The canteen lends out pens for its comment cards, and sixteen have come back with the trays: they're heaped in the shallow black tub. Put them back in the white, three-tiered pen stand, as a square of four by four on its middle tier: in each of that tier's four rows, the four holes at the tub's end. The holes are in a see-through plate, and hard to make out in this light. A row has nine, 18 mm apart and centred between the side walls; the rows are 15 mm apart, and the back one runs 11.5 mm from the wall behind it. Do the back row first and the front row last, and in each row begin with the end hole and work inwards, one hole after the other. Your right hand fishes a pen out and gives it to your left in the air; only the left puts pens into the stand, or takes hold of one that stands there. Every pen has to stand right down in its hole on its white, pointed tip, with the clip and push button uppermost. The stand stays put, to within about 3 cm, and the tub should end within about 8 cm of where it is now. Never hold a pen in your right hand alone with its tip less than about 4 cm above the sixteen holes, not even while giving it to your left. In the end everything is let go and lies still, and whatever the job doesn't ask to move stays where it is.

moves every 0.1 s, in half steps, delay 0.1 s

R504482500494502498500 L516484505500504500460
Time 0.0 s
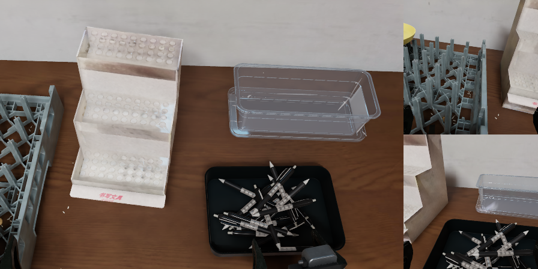C557 R546671313480510597598500520095 L430674308496516599599486506094

R508466502486504497500 L532468510502506500460
R515426513466508494500 L567436522502512500460
R523386523456510492500 L588396531506512500474
R526408541436512491500 L610398534506508504486
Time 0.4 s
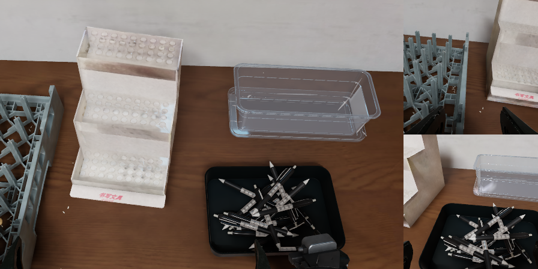C557 R548668314485536592599500516095 L444671310510520597599488492031

R525446555423512488500 L616424534502502506500
R519506557414510489500 L617466522495496514500
R519536557416508492500 L613482514497494516500
R518538543438506495500 L586484505501492512500
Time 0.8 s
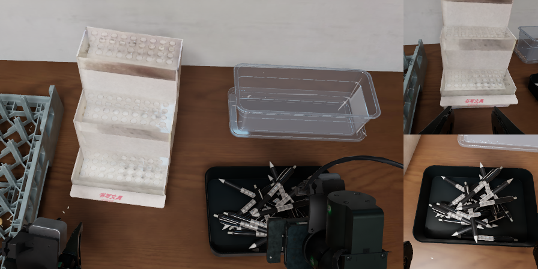C557 R553672320495583556600500509095 L470668313521528594598497479029

R512524537460504496500 L560480503506490506500
R505494526488502497500 L526468505508488498500
R503482522 L508460508510488493500
R501476516506500500500 L499460510511490491500
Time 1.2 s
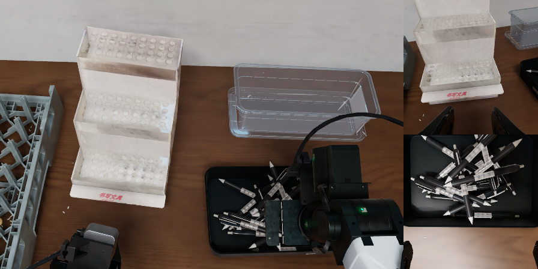C557 R554678322497592538600500507095 L477671312518530594598505480029

R501474516508500500500 L504462508509494490500
R501476516508500500500 L506468506506496492500
R501476516508500500500 L508468506506496492500
R501482512 L506474504504498494500
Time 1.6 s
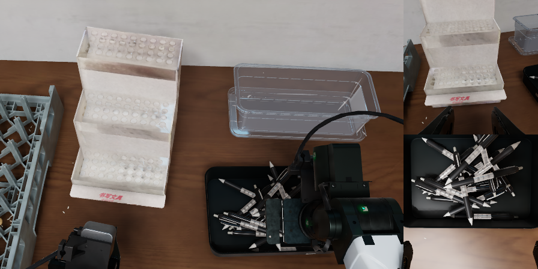C557 R554676323497592540600500506095 L477668313515527595599503483029

R500490508 L504484502
R500496504 L502492502
R500496502 L500496500
hold
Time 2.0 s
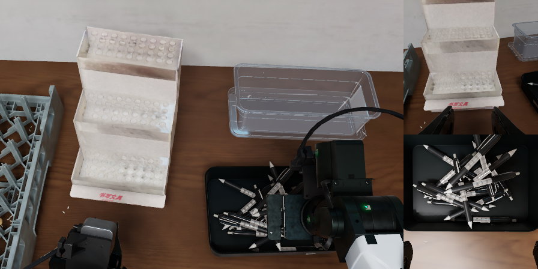C557 R554675324497591541600500506095 L477666313515526595599502484029

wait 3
R495512516494512504460 L510502501499498486500
R492526532489526509460 L518506501496496472500
R483556561477556517460 L538516504491492439500
R476576581471582522478 L552526505487486413500
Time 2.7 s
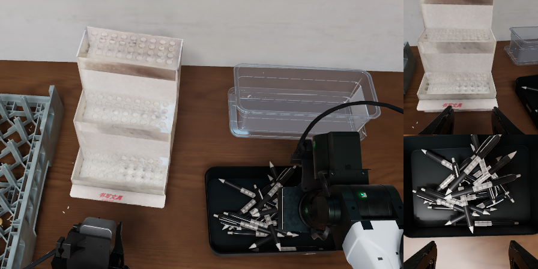C557 R554677328497593538600503499050 L479666314517525595599492485029

R471590593469598522490 L562538503480484391500
R473594591471608520500 L564544503473482376500
R478576567479592513500 L564544507469482370500
R484562543484574507500 L565544512467482366500
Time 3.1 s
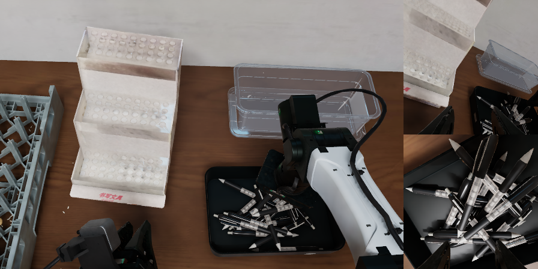C557 R550694345501598519587509451034 L492670315524520595575434495029

R491532518492546504500 L565540514465484368500
R494516506496528500500 L561542513465486374500
R496506496498514498500 L548534511469490400500
R496506496498508498500 L538530506476494423500
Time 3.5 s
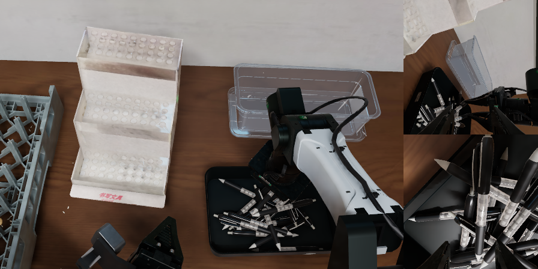C557 R549697348501599516576509436034 L501674318527517595526404510029

R496508494496504496500 L522520501484498453500
R496508494496502496500 L512518497489500475500
R496508496 L506516496493502490500
R498506496 L506514496496504498500
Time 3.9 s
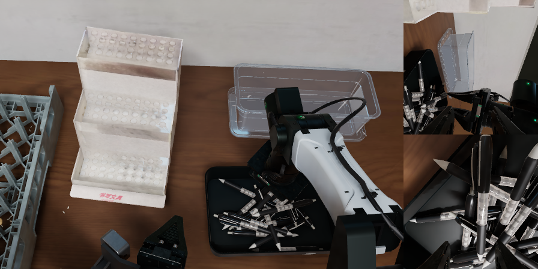C557 R548697348502599515575509435034 L504675318528516595500401517029

R500504498 L504514496
L504516496
L502514496
L502512496
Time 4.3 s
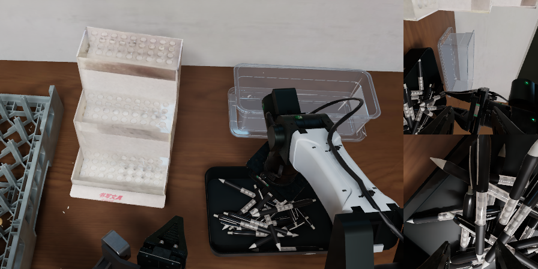C557 R548698347503599514575507434034 L505676318529517594499402518029

L500508498
L498508498
L496506498
L496506498
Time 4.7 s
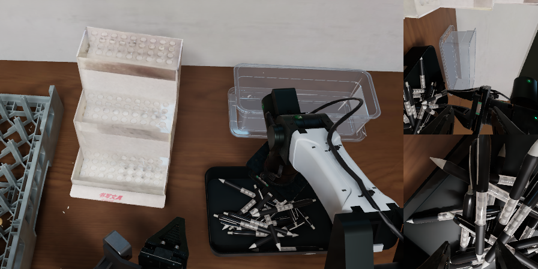C557 R548698347503599514575507434034 L505676318530517594499402518029

L496506498
L496506498
L496506498
L496506500
L498504500
hold
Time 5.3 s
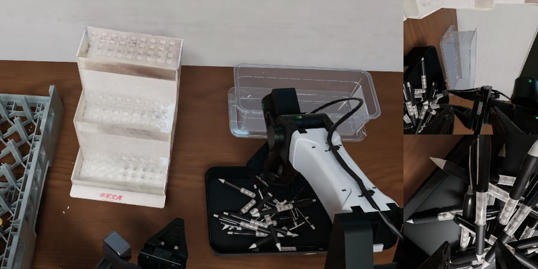C557 R548698347503599514575507434034 L505677318530517594499402518029

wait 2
R500514496496500500493
R500528494492500500493
R501546490486500499500
R501556486482500497500
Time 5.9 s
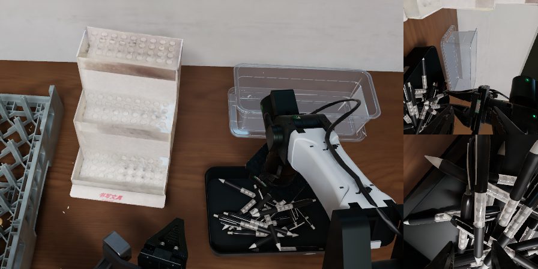C557 R548701347504599510575504434028 L505677318530517594499402518029

R501546488486500499500
R500530492492500500500
R500512496
R500506498
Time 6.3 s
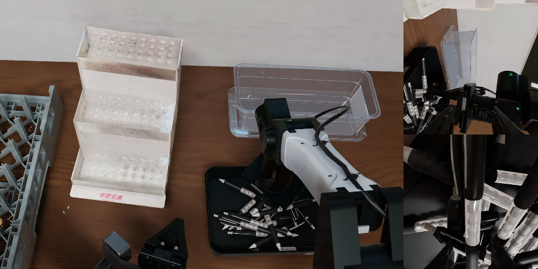C557 R549707345505600504575499434028 L505677318530517594500402518029

R500504498
R500504498
R500504498
R500504498
R500504498
R500504498
R500504498498500500472
R500504498498500500472
R500504498500502500491
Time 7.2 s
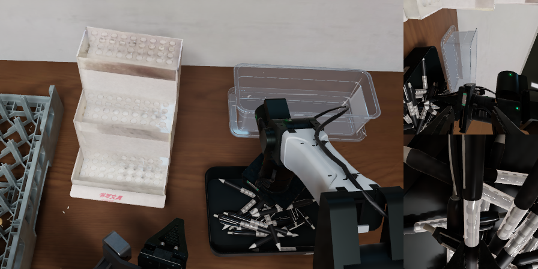C557 R549708345505600504575499434009 L505677318530517594500402518029

R500504498500500500491
R500502498498500500491
R500504498
R500502498
R500494500502500500491
R500484502504500500491
R500456504510500503491
R498428506514500503491
R492400502514486501491
R484372503518472501491
R468374504518436501491
